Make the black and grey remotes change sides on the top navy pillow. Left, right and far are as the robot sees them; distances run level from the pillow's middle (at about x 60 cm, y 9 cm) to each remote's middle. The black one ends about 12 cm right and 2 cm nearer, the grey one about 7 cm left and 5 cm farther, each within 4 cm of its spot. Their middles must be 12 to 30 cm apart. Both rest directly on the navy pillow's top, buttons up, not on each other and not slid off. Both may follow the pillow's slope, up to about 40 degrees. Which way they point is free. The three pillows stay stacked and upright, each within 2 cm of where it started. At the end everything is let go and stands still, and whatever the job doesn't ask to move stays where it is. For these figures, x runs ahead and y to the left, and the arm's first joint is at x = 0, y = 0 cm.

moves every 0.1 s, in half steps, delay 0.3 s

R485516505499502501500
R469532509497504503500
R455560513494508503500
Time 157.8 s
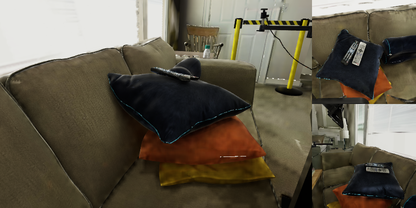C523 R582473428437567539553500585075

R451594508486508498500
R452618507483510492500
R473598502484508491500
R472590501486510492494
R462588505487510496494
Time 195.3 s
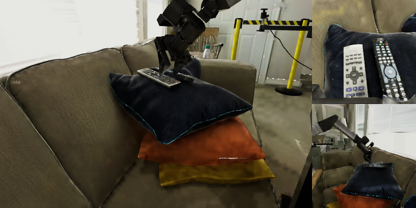C523 R510546429457570557583506555060

R480390553495504534500
R468396531499502530505
R461400518502500527505
R461406518504502525500
R465410522505504524500
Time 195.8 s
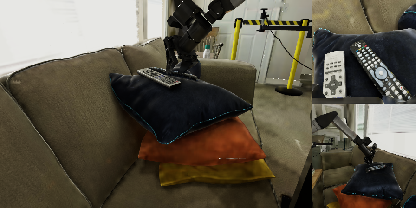C523 R516548438455572552584515552061

R465414525505504524500
R467418526505504524500
R468422528505504524500
R470426529505506521500
R473424529505506521500
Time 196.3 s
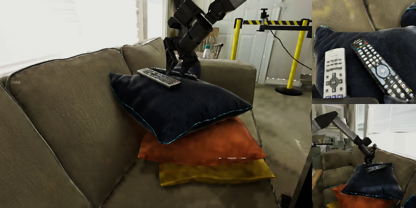C523 R517549437454574549583517553065

R470422529506506520500
R470422529506506520500
R470420529506506520500
R470420529506506520500
R468420528506506520500
R470422526506506520500
R468424522506504520500
R468430516508502518500
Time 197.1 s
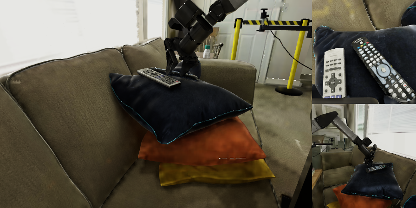C523 R517549438453574549583518553065

R475446509505502513500
R490476502
R501504499
R510522495
R508524494500500494500
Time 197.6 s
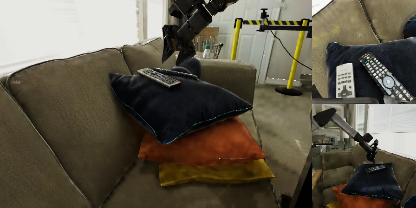C523 R512538441447567552582525552065

R508522494
R508522494
R508522494
R508522494
R508522494
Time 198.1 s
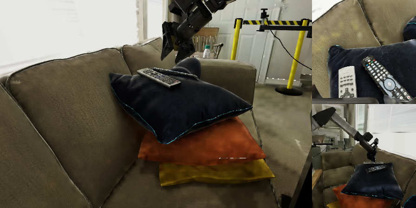C523 R512537442447566553582526551065

R508522494
R507520496
R506516497
R504514498
R504514498
R503512500
R501510501
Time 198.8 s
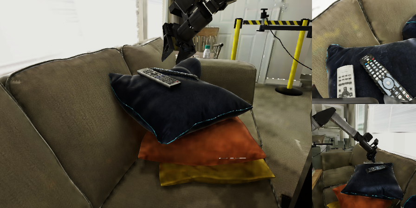C523 R512538442447567553582525551065

R500508500
R500508500
R500504500
hold
hold
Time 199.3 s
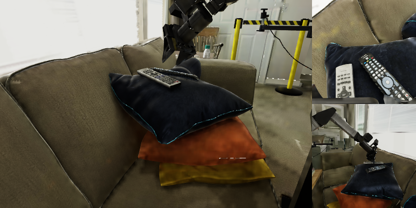C523 R513539442448567552583524551065

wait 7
R505488515501496501500
R512478531501492501500
R517480538503478503500
R520480546503466506500
R518478542506454508500
R509468531507448510500
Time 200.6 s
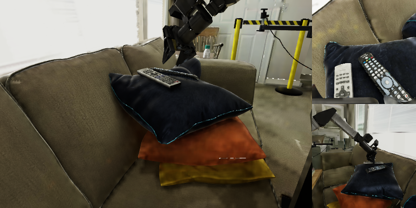C523 R513540443447568551582524553065

R502464516509442511500
R493458507507442513500
R492456500506454511500
R493460502506460511495
R493466504507462513495
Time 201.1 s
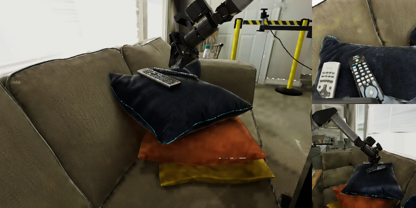C523 R518545451436566539567524570065

R497472506507462513500
R503482508506462511500
R506492508506462508500
R503494503503472506500
R500496500502480504500
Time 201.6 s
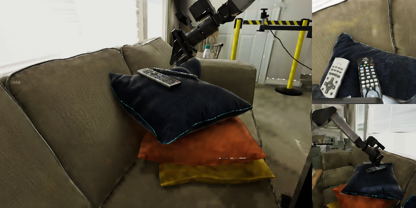C523 R517543452425561524548525584060

R497496497502488504500
R494494500500492503500
R497494503
R496494504
R497494506
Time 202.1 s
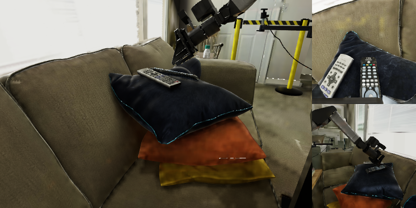C523 R517542453421559515536525590060

R497494509
R499494507
R499496504
hold
hold
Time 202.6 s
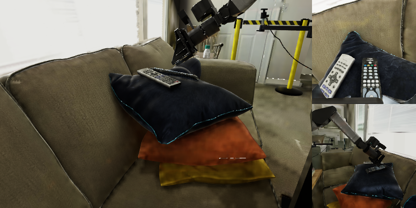C523 R517542453420559514534526590060

hold
R503514497500500497500
R505530494498500496500
R510544493496500493500
R512548490497500492500
R511540491497500494500
R507528493498500496500
R505522494
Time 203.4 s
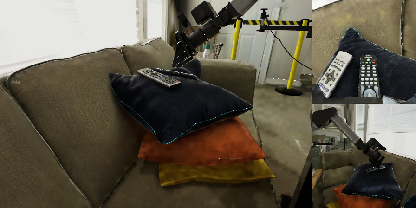C523 R518546453421561513535526590060

R505522494498500496500
R505522494
R505520494
R505520494498500496500
R505520494
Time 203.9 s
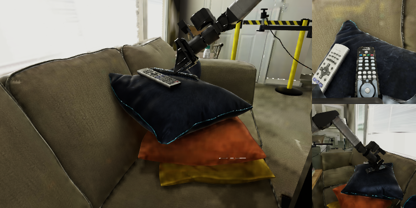C523 R519551452423563512535527590060

R504514496
R503510497
R501508496
R501508496
R503508497
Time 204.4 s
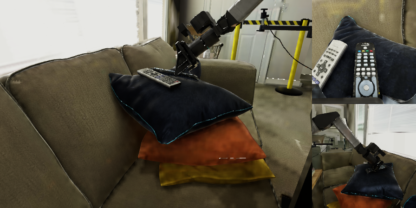C523 R520554451424564511536527589060

R501508496
R501508496
R503508497
R503508497
R503508497
R503506497
R503506497
R503506497
R503506497
R503506500
R503506500
R503504500
R504504498
R504504498
R504504498
R503504497
R503504497499500499460
R503504497499500499460
R503504494497500500460
R503504494497500500460
R503504494497500500460
R504504496499500499460
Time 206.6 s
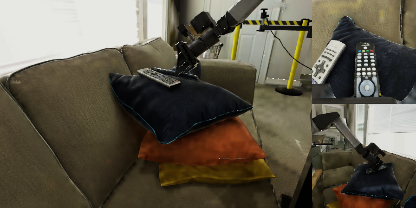C523 R520554452424564512536526589045

R497480500500500503490
R490456505503500506490
R483426509506498511490
R476398513507500515490
R476398513507500515490
R473402513507498515490
R472402515509498517490
R471402514509498517490
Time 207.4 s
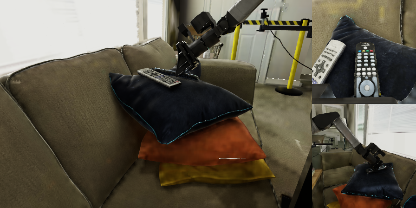C523 R521554452424564512536526589045

R471402514509498517490
R471402514509498517490
R469406515509500517490
R471412516509500517490
R476432513507500513490
R485460507506500508490
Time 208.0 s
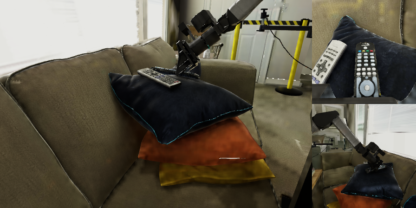C523 R521552452424564512536526589045

R492486506
R496500504
R496502504
R497502503
R497502503
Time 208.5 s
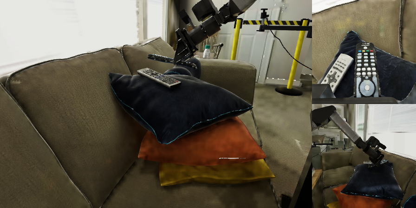C523 R518542453421559514535525590045

R497502503
R499504501
R499504501
R499504501
R499504501
R500506500
R503510500
R504510498
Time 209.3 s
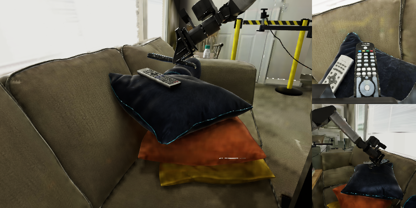C523 R517541454420558514534525591045

R504510498
R513512501498506496490
R521512501497514494490
R541512503497526492490
R558514503495538487490
R567502502495544485490
R560478510500548489490
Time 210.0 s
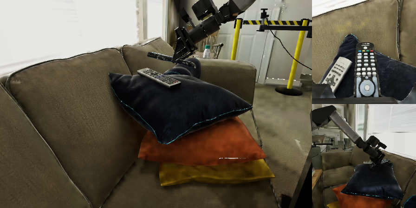C523 R518541455421558518537524590045

R554464513503550491490
R557466513503550491490
R561486511503550491490
R567510508500550489490
R552534503498538490490
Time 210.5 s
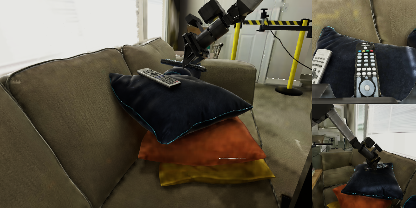C523 R530545456434566535561520576045

R534540499500524494490
R520540497500514497490
R520552491497508494490
R526564484494506492490
R526572481494504489490
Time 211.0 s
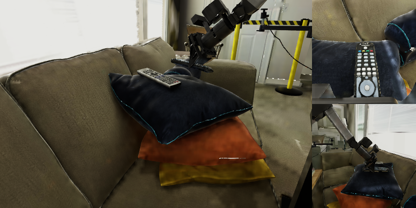C523 R537546459446567551578517561045

R526572478493502487490
R526570478493502487490
R522566480493502490490
R519560482494502492490
R518558481494502492490
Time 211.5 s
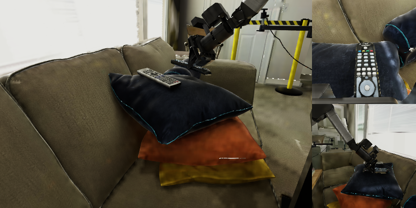C523 R537549459447566552579517559045

R519552482494502492490
R516544483496502493490
R517538485496502493490
R518538484496500493490
R518538484496500493490
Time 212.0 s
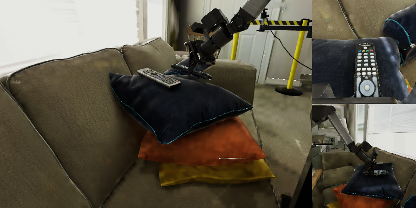C523 R537553459447567552579517559045

R519538482496500493490
R519538482494500492490
R517530485496500493490
R510518493
R508510494
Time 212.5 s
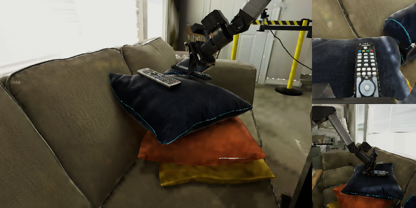C523 R538555458448567552579516559045

R507510496
R507510496
R507508496
R507508496
R506508497
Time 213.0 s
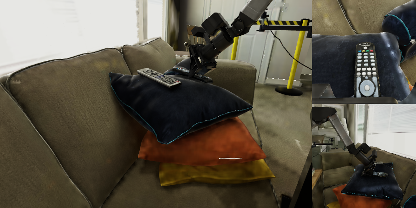C523 R539557457449568552580516558045

R504506496
R504506496
R504506496
R504506496
R503506497
R503504497
R503504497
R503504497
R503504497
R503504497
R503504497
R503504497
R501504499
R503504500
R501504499
R501504499
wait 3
R501502499499500499522
R501502499499500499522
R500502500500500500521
R494500495
R490498493
R491498492
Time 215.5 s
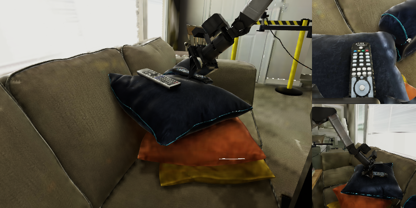C523 R540557458451569553581514557064

R493498493
R486476498502496507500
R479454502503496511500
R466410509508498518500
R455366518512498525500
R465332500512498525500
R466340504513500524500
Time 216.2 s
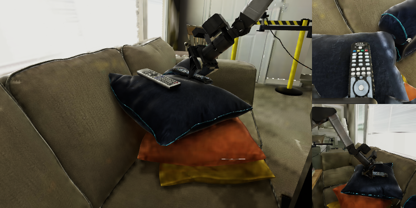C523 R540557458451569553581514557066

R465354522518504525500
R479348519518508522500
R514348488512510514500
R507354493513510515500
R505342483515512517500
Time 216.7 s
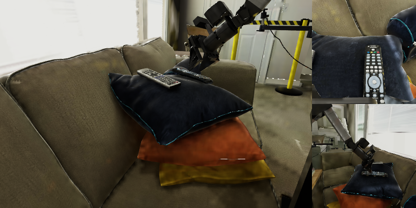C523 R539548452446568549577518561066

R520344473513514512506
R544344454510516507506
R516360483513516515505
R507366496515518519500
R515378495513518515500
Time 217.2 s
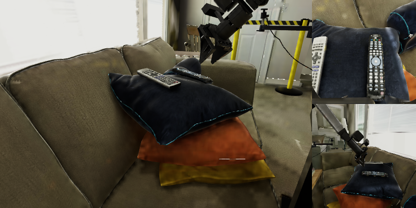C523 R547536438450574544576514563071

R516396504512518514500
R493402519515516519500
R485412536516516521500
R488420539515516519500
R487420537515516519500
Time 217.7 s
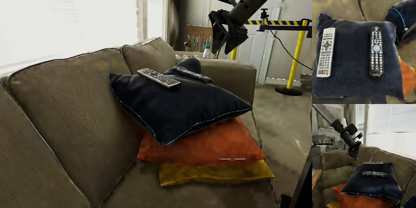C523 R553526428452577543577512563073

R487420537515516519500
R488426533513514518500
R488442527510510512500
R489464517506506508500
R489480512503502506500
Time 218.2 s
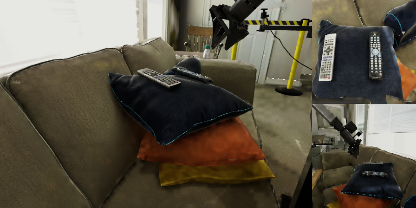C523 R553522430451574547579513560073

R495490506
R496492504
R496492504
R496494504
R497496503
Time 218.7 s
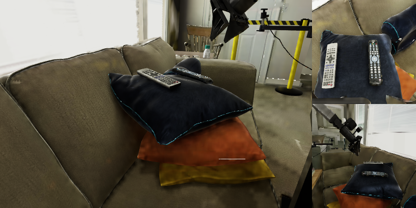C523 R552517431450570551580514558073

hold
hold
hold
hold
hold
